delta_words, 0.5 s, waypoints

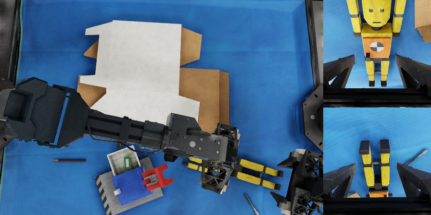R 309 724 -31, -18 98 5, -33 -1 -94, 64. L 167 722 11, 25 96 -9, 30 1 95, 63. Camera 789, 2 98 20, 100 -2 0

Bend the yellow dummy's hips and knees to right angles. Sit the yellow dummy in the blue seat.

R right 4 down 3 away 3 ccw 4 open 1 L down 4 away 1 tipaway 0 open 1
